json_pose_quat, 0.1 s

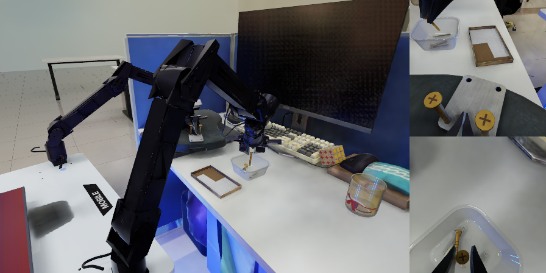R 489 -197 77, 47 37 -80, 61 -79 0, 11. L 444 48 84, -21 -88 -42, -97 23 1, 0. Camera -101 -636 444, 60 69 -40, 75 -66 0
{"right": {"position": [0.489, -0.197, 0.077], "rotation": [0.104, -0.898, -0.307, -0.298], "gripper": 0.011}, "left": {"position": [0.444, 0.048, 0.084], "rotation": [0.424, 0.526, -0.658, 0.332], "gripper": 0.000}}

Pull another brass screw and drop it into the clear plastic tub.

{"right": {"position": [0.488, -0.201, 0.068], "rotation": [0.111, -0.896, -0.312, -0.295], "gripper": 0.000}, "left": {"position": [0.442, 0.059, 0.056], "rotation": [0.394, 0.548, -0.677, 0.294]}}
